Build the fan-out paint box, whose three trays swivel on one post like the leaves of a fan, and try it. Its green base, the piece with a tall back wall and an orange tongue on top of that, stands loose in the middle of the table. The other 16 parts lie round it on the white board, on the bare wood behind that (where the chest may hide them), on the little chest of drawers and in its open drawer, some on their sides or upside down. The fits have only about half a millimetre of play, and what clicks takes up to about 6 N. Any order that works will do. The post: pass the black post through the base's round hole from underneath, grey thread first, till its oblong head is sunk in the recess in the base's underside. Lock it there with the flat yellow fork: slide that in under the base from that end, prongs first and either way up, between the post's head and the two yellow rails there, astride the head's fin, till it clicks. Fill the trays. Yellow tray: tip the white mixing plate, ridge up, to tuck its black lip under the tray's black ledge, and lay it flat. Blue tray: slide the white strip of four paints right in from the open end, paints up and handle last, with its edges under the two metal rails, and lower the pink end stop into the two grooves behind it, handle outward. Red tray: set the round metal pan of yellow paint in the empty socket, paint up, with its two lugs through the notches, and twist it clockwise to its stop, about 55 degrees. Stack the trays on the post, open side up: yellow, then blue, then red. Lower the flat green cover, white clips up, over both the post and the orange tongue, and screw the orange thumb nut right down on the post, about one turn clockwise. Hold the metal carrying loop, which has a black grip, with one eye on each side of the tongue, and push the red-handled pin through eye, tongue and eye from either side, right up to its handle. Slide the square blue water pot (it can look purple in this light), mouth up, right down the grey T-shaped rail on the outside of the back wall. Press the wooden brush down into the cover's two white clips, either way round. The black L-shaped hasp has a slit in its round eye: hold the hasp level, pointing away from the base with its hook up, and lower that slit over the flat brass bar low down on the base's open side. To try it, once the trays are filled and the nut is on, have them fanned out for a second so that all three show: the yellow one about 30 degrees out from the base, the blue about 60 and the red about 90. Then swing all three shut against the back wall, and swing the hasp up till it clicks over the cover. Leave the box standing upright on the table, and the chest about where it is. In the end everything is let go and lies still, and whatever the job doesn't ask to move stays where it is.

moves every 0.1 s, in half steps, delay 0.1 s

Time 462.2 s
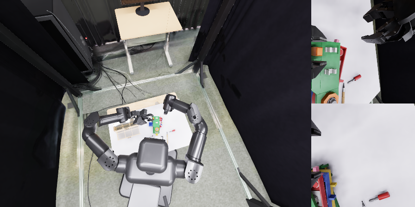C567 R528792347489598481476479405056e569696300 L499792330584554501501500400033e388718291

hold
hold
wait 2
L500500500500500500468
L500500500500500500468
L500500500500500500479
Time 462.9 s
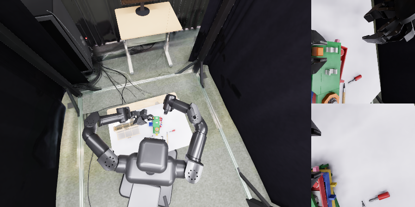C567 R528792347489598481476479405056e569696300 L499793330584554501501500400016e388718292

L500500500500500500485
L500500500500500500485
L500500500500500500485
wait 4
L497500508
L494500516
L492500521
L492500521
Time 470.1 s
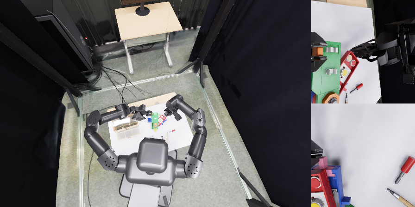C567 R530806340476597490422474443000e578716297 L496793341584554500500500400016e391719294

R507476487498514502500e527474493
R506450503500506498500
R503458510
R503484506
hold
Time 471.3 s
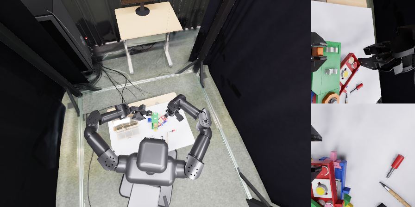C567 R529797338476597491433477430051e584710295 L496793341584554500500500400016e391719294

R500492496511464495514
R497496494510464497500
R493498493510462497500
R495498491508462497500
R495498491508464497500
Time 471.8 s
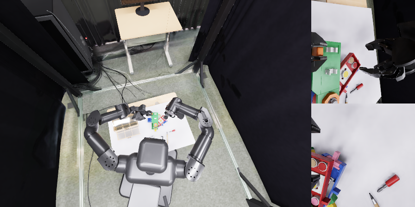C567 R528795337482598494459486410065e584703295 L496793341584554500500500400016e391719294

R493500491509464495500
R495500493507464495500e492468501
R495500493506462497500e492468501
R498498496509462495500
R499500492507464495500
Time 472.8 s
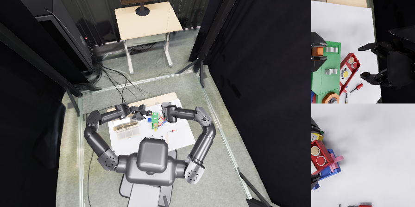C567 R525795334492600498524500403065e582692295 L496793341584554500500500400016e391719294

R497502492503464494500
R495502493503464494500e484472500
R497504494503464494500e482474500
R499504494505462494500
R499510494505464494500
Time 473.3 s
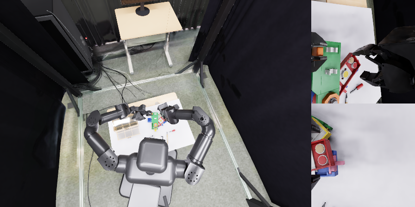C567 R523796333496600500554502416065e579688295 L496793341584554500500500400016e391719294

R497516492503464494500
R499522494501478494500
R502522498498494496500
R502520498
R502520496500498500500
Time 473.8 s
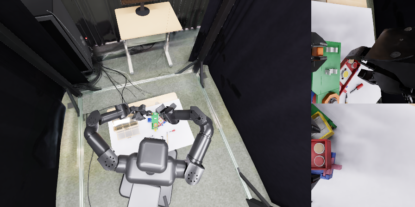C567 R522800332500600500567501426065e576688296 L496793341584554500500500400016e391719294

R500520496
R500520496
R500516496
R500510498
R500506498
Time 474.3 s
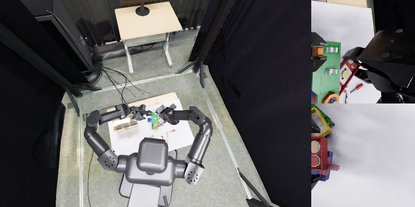C567 R522803332499600501567501426065e576689297 L496793341584554500500500400016e391719294

R500504498
R500504498
R500504498
hold
R500502498498498500460
R500502498498498500460
R502502500500500500460
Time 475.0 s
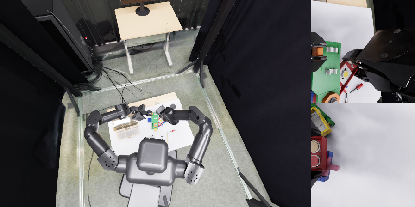C567 R522803332499600500568501427051e576690297 L496793341584554501500500400016e391719294

R502502498500500500460
R502502498500500498460
R502502498500500498460
hold
hold
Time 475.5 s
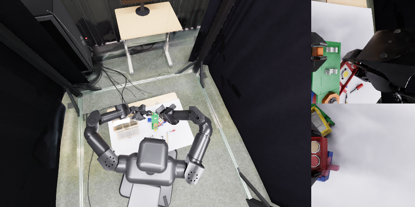C567 R522803332499600501568501427051e576690297 L496793341584554501500500400016e391719294

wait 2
R507498491500510500490
R514496483498522500490
R518496476498530500490
R517496471500534502490
R515498467500536502490
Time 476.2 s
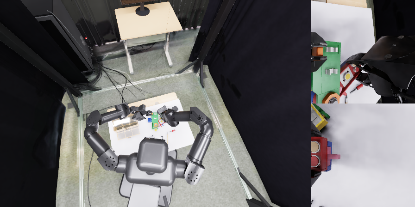C567 R526803328500600501552501415051e578690296 L496793341584554501501500400016e391719294

R513498467498536500490
R511498465498536500490
R509498467500536502490
R504498478500520502490
R502498480498518502490e502504500
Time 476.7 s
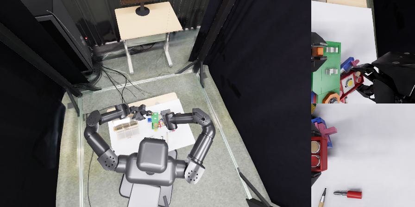C567 R529803321500600501526501403051e582693295 L496793341584554501501500400016e391719294

R502498478498522500490e502506500
R502498480498520500490
R500498484500514500490
R499500486500512502490
R500502484498514502490
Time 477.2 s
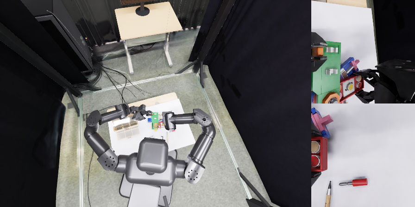C567 R529803317500600501511501401051e584696295 L496793341584554501500500400016e391719294

R500502482498516500490
R500502484498516500490
R499502490498508502490
R499502494
R498500496
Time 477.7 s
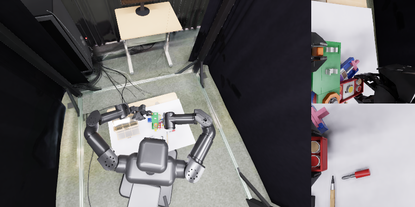C567 R530803315500600501502501400051e585699294 L496793341584554501500500400016e391719294

R498500496
R498500496
R498500496
R498500496
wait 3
R498500498500500500540
R500500498500500500540
R500500502500500500540
R499500508502500500530
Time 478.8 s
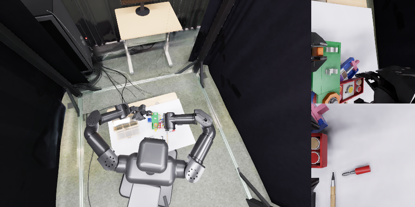C567 R530803313499600499502499400088e585699294 L496793341584554500500500400016e391719294

R499498510504500500516
R499498510504500500508
R501498510
R501498510
R501498510
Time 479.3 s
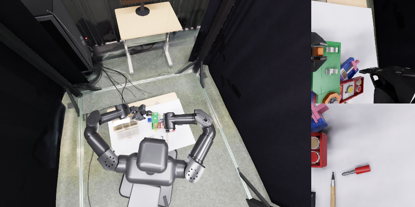C567 R530803313499600499501499400105e585698294 L496793341584554500500500400016e391719294

R499498510
R499472512502502500500
R499444512502506500500
R497454526506518503500
R495478532508530503500
R497496530506536503500
R495500528504536504500e496504502
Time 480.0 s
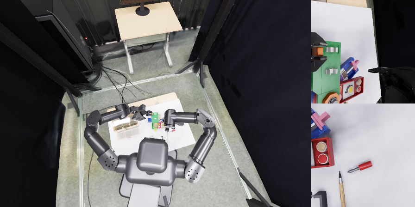C567 R529797315498600500483500401105e586697294 L496793341584554500500500400016e391719294

R497500528502538504500e496496502
R501498530504536502500
R501496532504536502500
R499498526502536502500
R501500528502538502500
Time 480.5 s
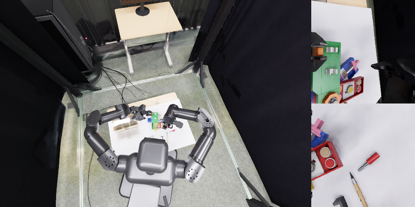C567 R528796319495600500452498412105e586699294 L496793341584554500500500400016e391719294

R501502528502538504500
R505502527502536502500
R505502527502536502500
R503502526502536502500
R506502525500536502500
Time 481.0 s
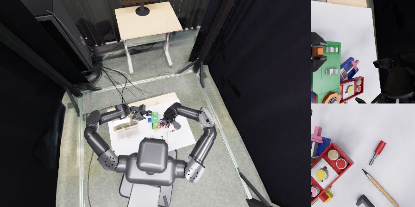C567 R527796323491600502426495432105e587700293 L496793341584554500500500400016e391719294

R506502525500536502500
R506502525500538502500
R506504523500536502500
R506506523500536502500
R506508523500536502500
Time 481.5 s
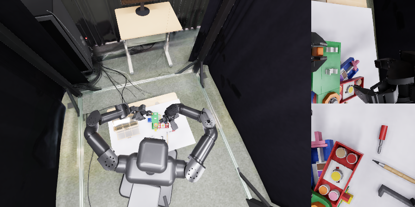C567 R526797327488599502409490460105e590702292 L496793341584554500500500400016e391719294

R506510523500536502500
R506512523498536502500
R506512521498536502500e506504497
R506512521498536502500e506504497
R508512521498536502500
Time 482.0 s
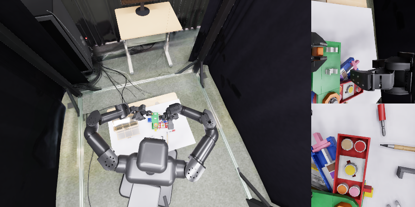C567 R526799331485599503401486492105e592705290 L496793341584554500500500400016e391719294

R506514523498536502500
R504518518496534504500
R502522518498534504500
R504528520498534502500
R503530510498518500500
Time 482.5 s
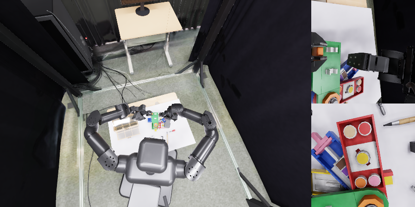C567 R525804335482598505404482523105e594708289 L496793341584554500500500400016e391719294

R505528507
R505524507
R507520507
R505516507
R505516507
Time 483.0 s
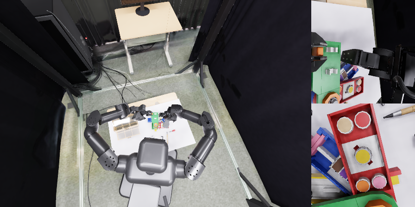C567 R525809335482598504405482525105e593712290 L496793341584554500500500400016e391719294

R506516505
R507516507
R505510507
R505504507
R505500507
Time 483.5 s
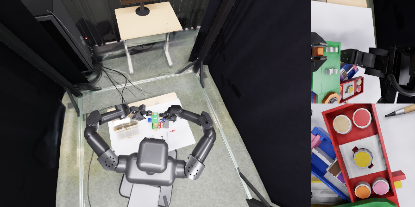C567 R525812335482598504405482526105e592713290 L496793341584554501500500400016e391719294

R503500506
R503500506
R505500507
R506500505
R504500504
R503500506
R505500507
R505500507
R505500507
R505500507
R507512511
R509524513
R507530507
R506528503
R511516491500508498500
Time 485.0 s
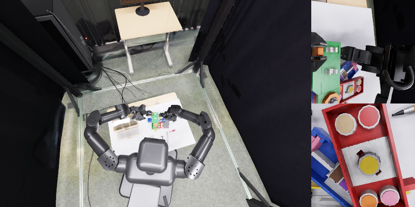C567 R526817337483598505405482525105e592715290 L496793341584554501500500400016e391719294

R520506484500518498500
R523502474500524498500
R521502472500526498500
R519502472498526500500
R517502470498526500500
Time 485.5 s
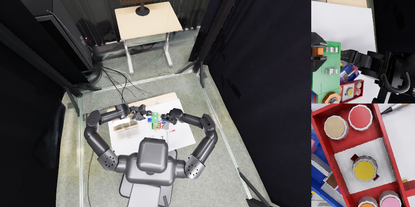C567 R531818332485598509412483544105e597716286 L496793341584554501500500400016e391719294

R508482483500514500500
R496462496
R495434510
R497418514502498500500
R499444512
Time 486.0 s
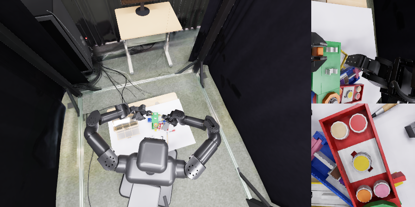C567 R531808329486599508414484549105e601713283 L496793341584554501500500400016e391719294

R499476510
R502496502
R502498502
R502498504
R504498504
R504496504
R502496502
R502498504
R502498504
R502498504
R502496502
R502496502
R508484499500486500460
R515470495500474502460
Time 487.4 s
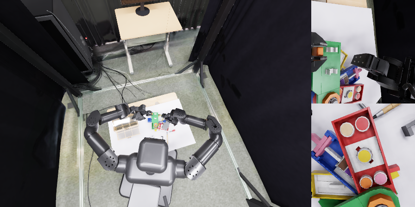C567 R530804329484598507412483545099e602710282 L496793341584554501500500400016e391719294

R522472498502468502460
R522478496502466502460
R523488494500466502460
R520492496502466504460
R520496496502468504461
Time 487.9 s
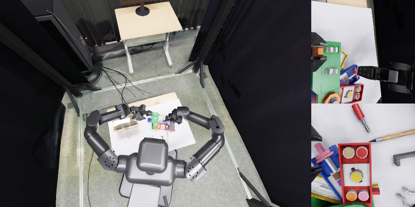C567 R534800326479598501403479515026e604707281 L496793341584554501500500400016e391719294

R521498494502468504474
R520498496502466504490
R519498494502466504500
R518498496504466504500
R517496496503466506500
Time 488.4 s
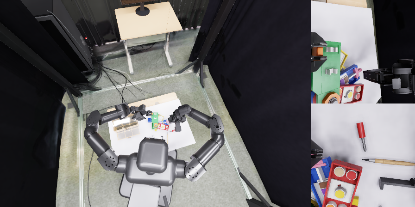C567 R539801322475597494405474484000e603706283 L496793341584554501500500400016e391719294

R512512497503474506500
R510530501504482504500
R502534504502490502500
R495528514
R490514525500490500500
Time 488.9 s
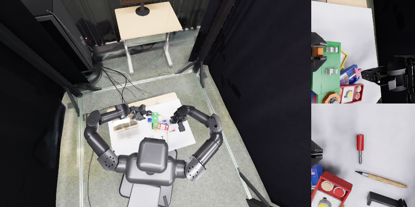C567 R540806322472596491409471469000e599708285 L496793341584554501501500400016e391719294

R491504531500480498500
R490498537502478498500
R490496539502478500500
R495490528502484500500
R501484514504490498500
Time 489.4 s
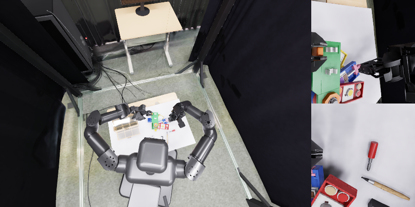C567 R538807328474595485416470454000e592707291 L496793341584554501501500400016e391719294

R503448506504494498500
R501416506
R499436512
R501474512e500476500
R502496504
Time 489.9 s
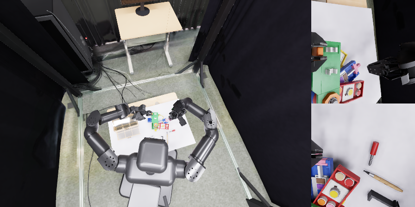C567 R538796328474596486418471451000e592702291 L496793341584554501501500400016e391719294

R504498504
R502498504
R500498504
R500498504
R502498504
R502498504
R502498504
R502498504
R502498504
R502498504
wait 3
R494500479501514494500
R488498455501528486500
R488498439500532484500
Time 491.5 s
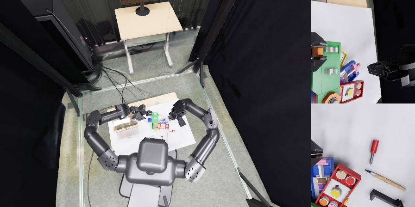C567 R537795325478597490411476460000e594700289 L496793341584554501501500400016e391719294

R488500439500530484500
R486500438502530484500
R486500436502530484500
R484500434503530486500
R484500436503532488500
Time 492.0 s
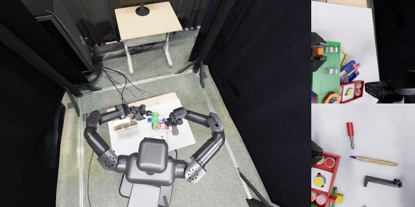C567 R534796312492600498401491488000e601699283 L496793341584554501501500400016e391719294

R484502434503532488500
R484504434505530486500
R487534448503520492500
R491556467500508498500
R498548480
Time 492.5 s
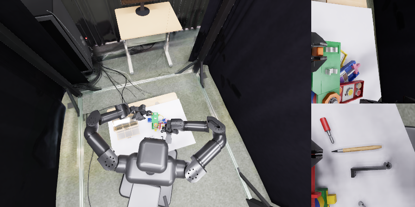C567 R531801301500600504401500510000e603703282 L496793341584554501501500400016e391719294

R499540490
R500538502
R502538500
R502528498
R504516504e489498509
